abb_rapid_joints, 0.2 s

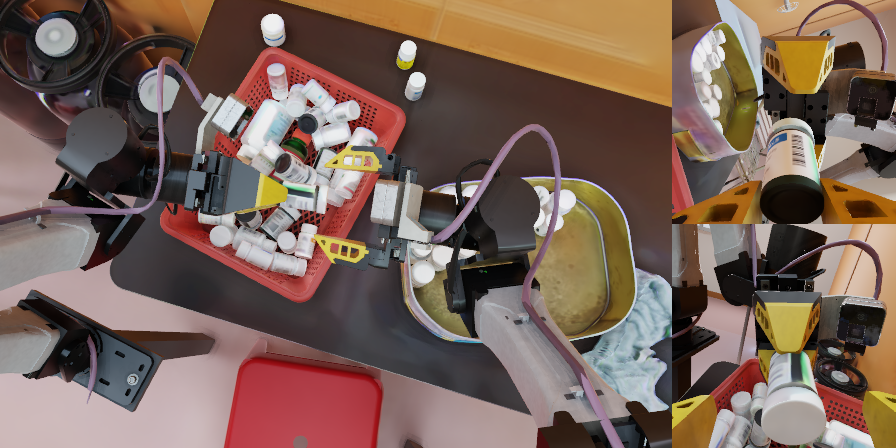R joints 33 118 64 55 -74 -14, 295 73 195, -30 95 1, 92 29 26, 74. L joints -5 84 21 60 67 -75, 279 130 188, 30 -95 -2, -20 -8 98, 28. Camera 164 8 768, 19 8 -98, 44 -90 1
T_ROB_R: MoveAbsJ [33.4,118.2,64.2,55.0,-74.0,-13.8], vmax, fine, tool0;
T_ROB_R: g_MoveTo 74.3;
T_ROB_L: MoveAbsJ [-5.2,84.1,21.3,60.0,67.5,-75.0], vmax, fine, tool0;
T_ROB_L: g_MoveTo 27.6;

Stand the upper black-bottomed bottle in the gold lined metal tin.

T_ROB_R: MoveAbsJ [33.9,118.6,64.4,54.5,-73.2,-14.0], vmax, fine, tool0;
T_ROB_L: MoveAbsJ [-5.3,84.0,21.5,61.0,67.5,-75.1], vmax, fine, tool0;
T_ROB_L: g_MoveTo 22.2;
